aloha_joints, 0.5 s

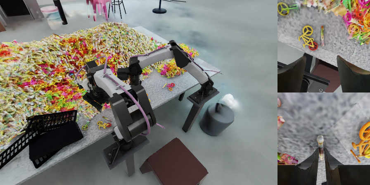R joints 57 140 117 -69 6 102, 246 93 14, 7 -8 -99, -72 -70 0, 11. L joints -1 63 50 -58 -10 -27, 203 321 129, 33 17 -93, 47 -88 1, 59. Camera -263 416 686, 57 -40 -72, -57 -82 0
[-0.014, 1.092, 0.870, -1.009, -0.175, -0.473, 0.67, 0.987, 2.441, 2.041, -1.196, 0.100, 1.787, 0.13]

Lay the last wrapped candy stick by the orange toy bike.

[-0.014, 1.092, 0.870, -1.009, -0.175, -0.473, 0.69, 0.987, 2.409, 2.153, -1.346, 0.109, 1.773, 0.03]
